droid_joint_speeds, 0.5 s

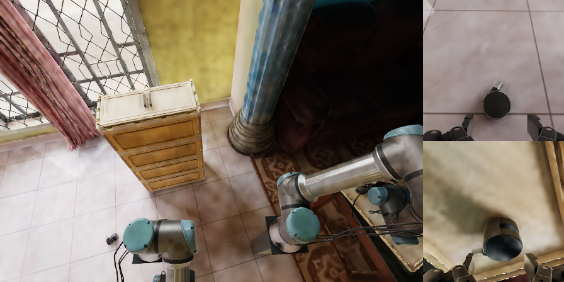R joints -5 -58 124 -155 -58 -92, 231 -803 552, 53 -3 -85, 5 100 0, 67. L joints -93 22 104 -224 -117 -107, -293 301 82, -10 46 -89, 98 21 0, 72. Camera -124 43 1628, 54 -3 -84, -6 -100 0

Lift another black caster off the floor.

[-0.04, -0.27, -0.02, 0.32, 0.00, -0.05, 0.23, -0.19, 0.20, -0.31, 0.02, 0.03, -0.21, 0.18]
